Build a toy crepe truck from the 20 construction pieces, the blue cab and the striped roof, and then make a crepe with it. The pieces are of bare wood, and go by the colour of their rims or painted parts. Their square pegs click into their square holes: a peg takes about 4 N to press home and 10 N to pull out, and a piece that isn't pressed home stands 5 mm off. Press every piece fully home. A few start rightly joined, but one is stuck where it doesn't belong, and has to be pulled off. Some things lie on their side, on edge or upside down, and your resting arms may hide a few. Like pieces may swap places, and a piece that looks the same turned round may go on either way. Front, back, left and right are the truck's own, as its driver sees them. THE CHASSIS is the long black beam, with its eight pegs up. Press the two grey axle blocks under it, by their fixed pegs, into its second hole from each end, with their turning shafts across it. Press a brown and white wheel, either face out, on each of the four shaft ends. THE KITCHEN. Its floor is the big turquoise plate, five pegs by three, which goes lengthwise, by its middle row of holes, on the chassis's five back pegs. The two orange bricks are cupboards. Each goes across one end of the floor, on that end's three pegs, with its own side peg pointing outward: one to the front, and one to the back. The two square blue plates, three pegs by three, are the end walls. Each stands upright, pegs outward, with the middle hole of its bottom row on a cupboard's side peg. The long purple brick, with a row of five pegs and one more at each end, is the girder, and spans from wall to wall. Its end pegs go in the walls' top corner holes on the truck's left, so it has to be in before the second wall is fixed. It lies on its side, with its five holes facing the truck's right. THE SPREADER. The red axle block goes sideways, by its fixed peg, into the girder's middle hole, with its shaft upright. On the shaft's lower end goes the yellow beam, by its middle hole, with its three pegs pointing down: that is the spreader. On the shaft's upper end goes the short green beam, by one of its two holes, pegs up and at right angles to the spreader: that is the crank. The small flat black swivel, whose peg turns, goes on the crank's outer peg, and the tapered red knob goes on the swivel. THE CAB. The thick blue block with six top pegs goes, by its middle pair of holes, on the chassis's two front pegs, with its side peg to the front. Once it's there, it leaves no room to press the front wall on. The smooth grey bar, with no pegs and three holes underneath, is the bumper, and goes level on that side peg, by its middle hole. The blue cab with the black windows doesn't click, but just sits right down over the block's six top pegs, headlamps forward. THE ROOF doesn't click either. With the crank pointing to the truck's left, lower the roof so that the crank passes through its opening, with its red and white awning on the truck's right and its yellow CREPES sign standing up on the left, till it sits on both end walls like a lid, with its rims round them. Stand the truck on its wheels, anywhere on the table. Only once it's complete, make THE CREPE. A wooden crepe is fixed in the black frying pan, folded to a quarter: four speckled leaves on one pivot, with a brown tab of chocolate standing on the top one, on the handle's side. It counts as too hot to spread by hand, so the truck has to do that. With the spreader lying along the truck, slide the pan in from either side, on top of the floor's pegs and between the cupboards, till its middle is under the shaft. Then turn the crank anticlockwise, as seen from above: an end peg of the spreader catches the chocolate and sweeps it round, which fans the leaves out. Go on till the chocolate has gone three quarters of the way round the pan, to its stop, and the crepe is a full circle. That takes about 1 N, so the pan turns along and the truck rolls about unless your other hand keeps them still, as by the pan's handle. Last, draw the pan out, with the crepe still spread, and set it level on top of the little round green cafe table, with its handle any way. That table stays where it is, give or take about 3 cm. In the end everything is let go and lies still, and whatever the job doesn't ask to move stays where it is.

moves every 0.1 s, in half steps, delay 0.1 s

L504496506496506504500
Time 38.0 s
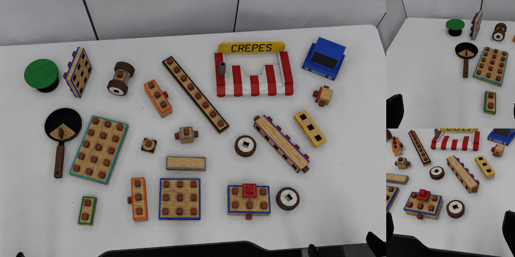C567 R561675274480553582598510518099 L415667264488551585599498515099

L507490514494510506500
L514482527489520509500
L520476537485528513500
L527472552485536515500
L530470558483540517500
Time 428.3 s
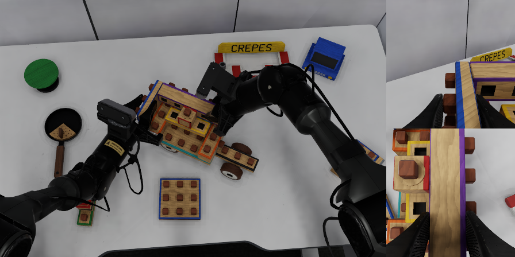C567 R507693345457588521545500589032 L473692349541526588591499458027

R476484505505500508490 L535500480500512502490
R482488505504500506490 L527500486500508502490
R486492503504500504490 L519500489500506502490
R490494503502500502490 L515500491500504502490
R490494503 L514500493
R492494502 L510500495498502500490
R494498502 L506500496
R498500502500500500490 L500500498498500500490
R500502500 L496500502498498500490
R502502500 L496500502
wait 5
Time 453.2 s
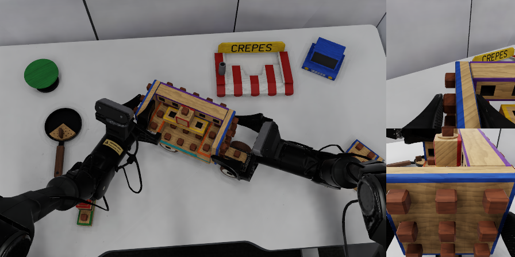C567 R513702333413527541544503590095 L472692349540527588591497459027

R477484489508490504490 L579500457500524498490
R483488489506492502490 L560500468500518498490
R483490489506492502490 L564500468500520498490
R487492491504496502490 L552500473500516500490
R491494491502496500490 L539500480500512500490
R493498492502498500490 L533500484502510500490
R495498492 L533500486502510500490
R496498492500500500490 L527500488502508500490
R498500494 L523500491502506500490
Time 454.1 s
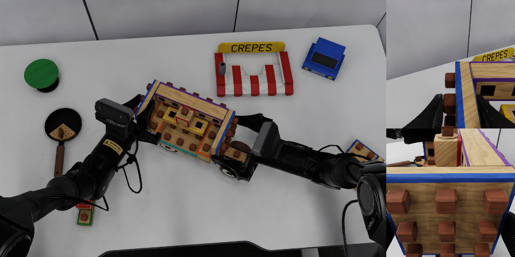C567 R512702333413526542544503590095 L472692349540527588591498459027

R500502494 L516500493502504502490
R500502494498502498490 L512500495
R502504494 L508500498502502502490
R504506494 L504500500
R504504494 L504500500
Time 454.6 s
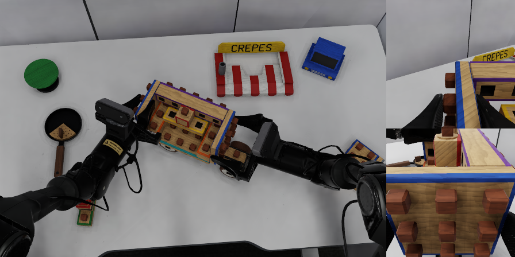C567 R512702333413526542544503590095 L472692349540526588591498459027

R504504494 L506500498
R504504494 L506500498
R504504494 L506500500
R504504496 L506500500
R504504496 L504500498
R504504496 L504500500
R502504498
R500504498
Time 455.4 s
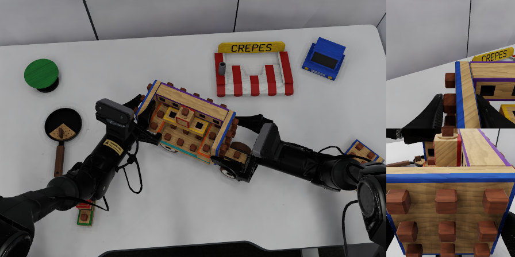C567 R513702333413527542545503589095 L473692349540526588591498459027

R500504498
R500504498
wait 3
R500502500500502498514 L500498500500498500515
R502502500498502498505 L500498500500498500515
R500502500 L500500500500498500512
R498494502 L496490504
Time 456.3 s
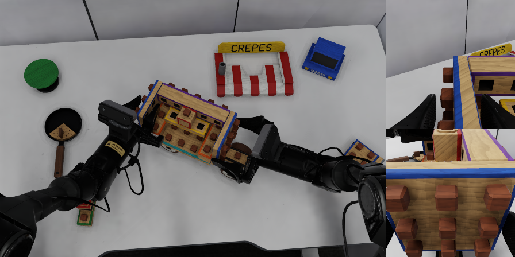C567 R513704332415530543546503589099 L474694348541528587590499457040

R496490502 L494486506
R498490502 L494486506
R498490502 L496488504
R510488497 L491484491
R523486489 L487482479
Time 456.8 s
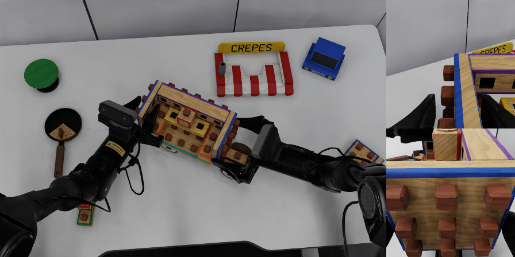C567 R514702332415529543546503589099 L473694348540528587591499459040

R521490489 L489486479
R523494487 L489486479
R523496485 L491486479
R523496485 L491486479
R521496485 L493486482
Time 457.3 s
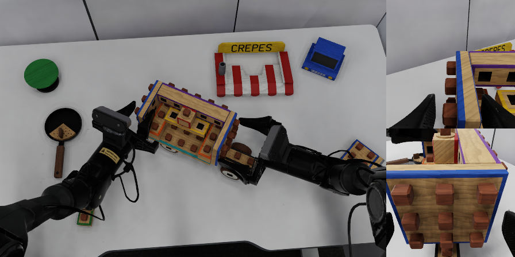C567 R518701331415528544546503589099 L470692344540528587591498459040

R519496487 L493488484
R519498487 L495488484
R517498487 L495488484
R515498489 L497488486
R509500491 L498490492
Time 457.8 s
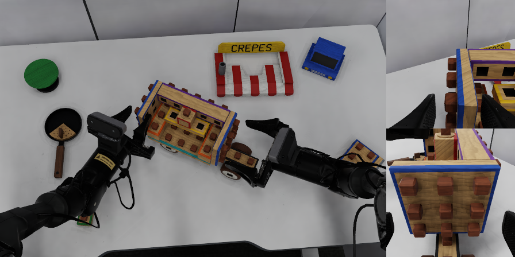C567 R521700329415528544546503589099 L469691341540528587591498459040

R506500494 L500492496
R504502494 L502492498
R504500496 L502492498
R502500496 L502492498
R502500496 L500494498
R502502496
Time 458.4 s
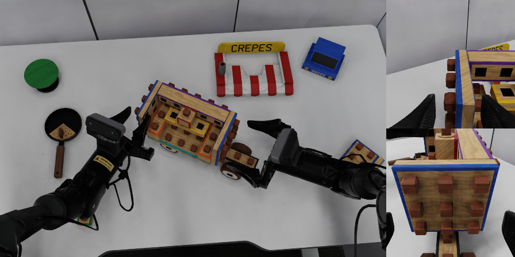C567 R521700329414528543546503589099 L469690340540527588591498459040

hold
hold
hold
hold
L501490488498496496500
L499480476496492492500
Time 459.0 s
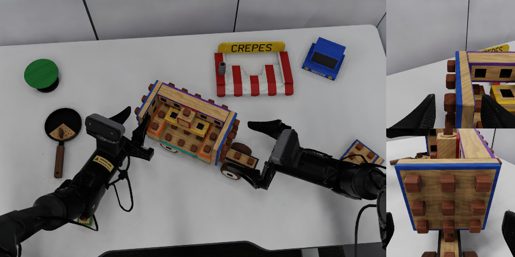C567 R521700328414528543545503589099 L469689339539526588592497460040

L499470458491488483500
L495468446485484477500
L494476432478482473500
L493482421472484468500
L493494443477488477500
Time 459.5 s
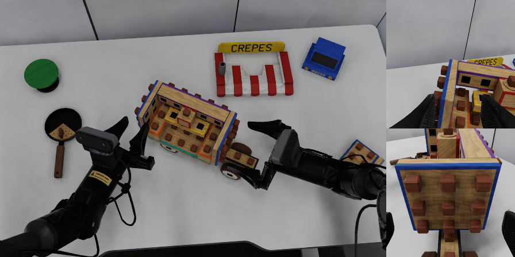C567 R521700328414528543545503589099 L468681328535527590593480470040

L494502439475492476505
L496504430474494474505
L499506446479496481500
L498512442475496478500
L500516432472498474500
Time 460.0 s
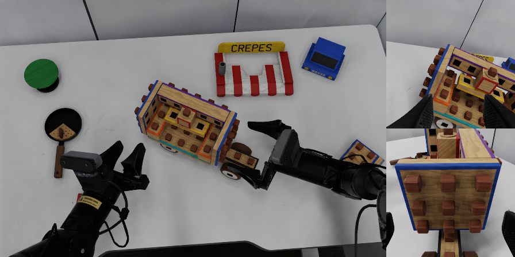C567 R521700328414528543545503589099 L467679317534533588590461479044

L497528424469500478500
L490540427467500482500
L477558445472500500500
L468572460479500515500
L472564472485500519500
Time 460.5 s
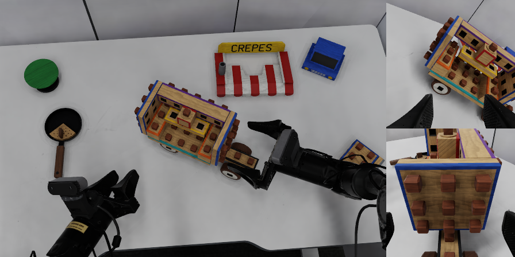C567 R521700328414528543545503589099 L462686304535545582586450491044

L465562476487502523500
L459564479488500529500
L455566481490500529500
L451566479488500531500
L445568477488500533500
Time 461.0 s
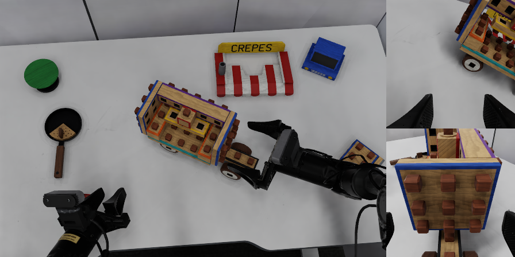C567 R521700328414528543545503589099 L454698299527556579594466493044

L447564479490502533500
L443564476488500533500
L443558474488500531500
L449552477488500529500
L463538484491500521500
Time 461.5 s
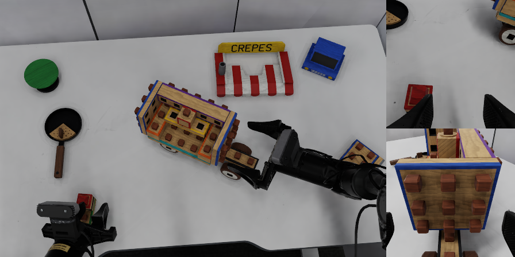C567 R521700328414528543545503589099 L444709295514565575599486494044

L469532486491500517500
L471530488491500515500
L471530488491500515500
L475528488493500514500
L483524491493502512500
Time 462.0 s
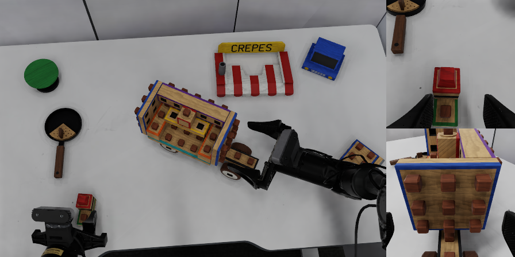C567 R521700328414528543545503589099 L438714292507569572600495495044

L486520493495502510500
L492518500496502508500
L496520504496500506500
L498520508
L502516508
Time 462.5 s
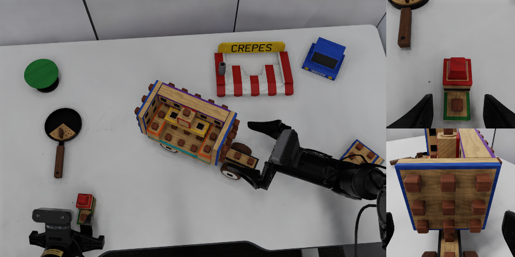C567 R521700328414528543545503589099 L436717293504571570600500495044

L502510506
L502506502
L502504500
L502506500
L500506500
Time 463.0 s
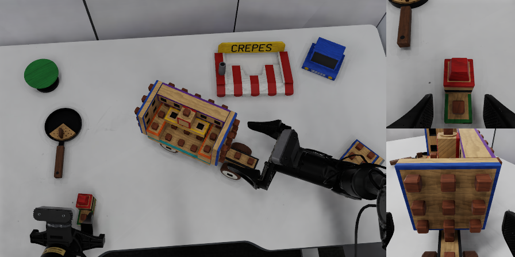C567 R521700328414528543545503589099 L436718293503571570600500495044

L500504500
hold
hold
L503512514
L505522524
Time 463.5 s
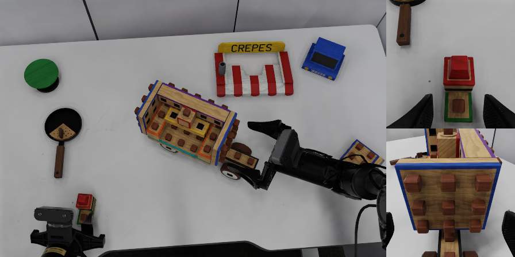C567 R521700328414528543545503589099 L436719293503572569600501495044

L507516522
L509512523
L507514522504502498500
L505514522
L505508516
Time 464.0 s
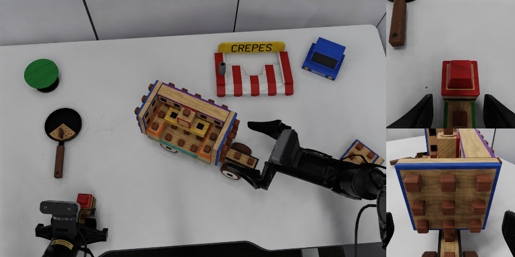C567 R521700328414528543545503589099 L436723297503572569600501494044

L505506514
L503508514
L503508514
L503508514
L501506514
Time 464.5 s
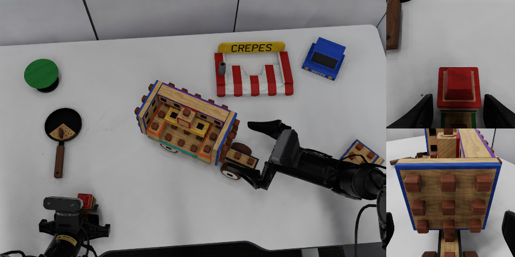C567 R521700328414528543545503589099 L437726300504572569600501494044

L501502512
L502500508
L502498504
hold
L500498502502500498460
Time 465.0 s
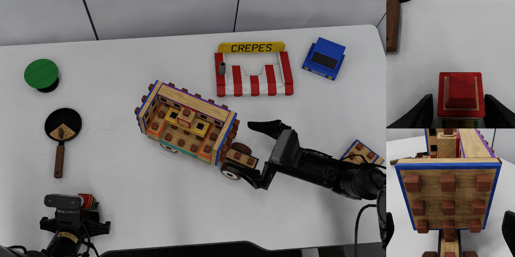C567 R521700328414528543545503589099 L437726301503572570600501495044

L500498502502500498460
L500498502502500498470
L500498500500500500470
L498500498500500500470
hold
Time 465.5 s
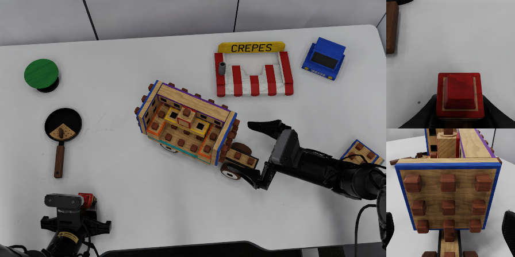C567 R521700328414528543545503589099 L437726301504571570600500494031

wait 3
R509500511504504498500 L500488498
R517498521506510494500 L500478500
R532498536513518487500 L502462500
R545498549515528481500 L500454502
R559496556518532475500 L519444511502502492490
R563496556518534475500 L539438520507506484490
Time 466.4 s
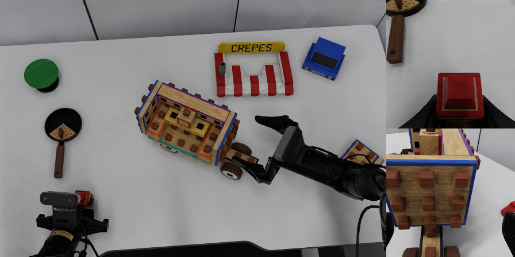C567 R529699335423531556556492582099 L438717302506569572600498493031

R553496545513528479500 L541446521507506484490
R554496539511526479500 L547444523511510483490
R556494536509528479500 L553438523511512483490
R558494536509528479500 L555434523513512479490
R564492534507530478500 L559426522515514479490
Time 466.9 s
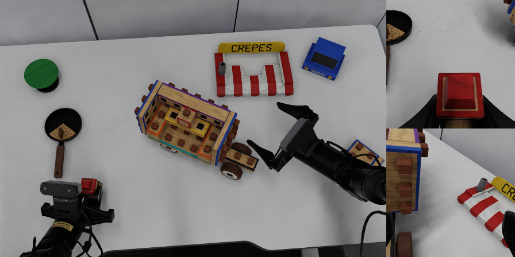C567 R538698342437535569567479571099 L445707307517563576599488488031

R568492530507530478500 L557422520515514479490
R566492528505528480500 L555420517515514481490
R569492524505530480500 L553418515515516481490
R573490523503530478500 L551414511515516481490
R573490519503530478500 L548416509513516483490
